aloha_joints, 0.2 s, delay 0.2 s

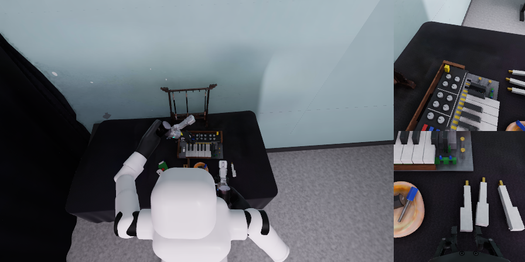R joints -15 30 -31 -126 53 35 -59, 343 -170 33, 69 -5 -73, -5 -100 2, 29. L joints -59 21 53 -61 -16 34 -56, 566 1 132, 22 -66 -72, -95 -31 0, 30. Camera -148 -30 1257, 57 1 -82, -1 -100 -1
[-1.023, 0.360, 0.931, -1.061, -0.280, 0.601, -0.971, 0.43, -0.269, 0.521, -0.548, -2.192, 0.933, 0.608, -1.023, 0.42]

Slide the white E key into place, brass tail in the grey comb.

[-1.023, 0.360, 0.931, -1.061, -0.280, 0.601, -0.971, 0.42, -0.264, 0.518, -0.548, -2.186, 0.932, 0.605, -1.021, 0.37]
